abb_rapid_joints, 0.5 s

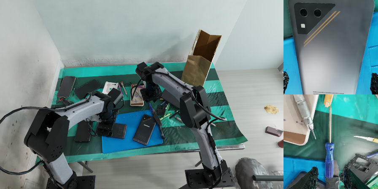R joints 32 134 119 -75 1 17, 384 -73 57, 0 -1 -100, 24 -97 1, 32. L joints -33 103 67 -56 0 -111, 256 144 34, -3 1 -100, 98 -21 -3, 94. Camera -109 5 864, 56 -3 -83, -6 -100 0
T_ROB_R: MoveAbsJ [31.6,133.7,118.6,-75.2,0.5,17.5], vmax, fine, tool0;
T_ROB_R: g_MoveTo 32.3;
T_ROB_L: MoveAbsJ [-33.1,102.7,67.2,-56.0,0.2,-111.3], vmax, fine, tool0;
T_ROB_L: g_MoveTo 94.0;

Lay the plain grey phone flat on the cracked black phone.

T_ROB_R: g_MoveTo 31.4;
T_ROB_L: MoveAbsJ [-32.9,103.8,65.8,-52.7,0.3,-111.2], vmax, fine, tool0;
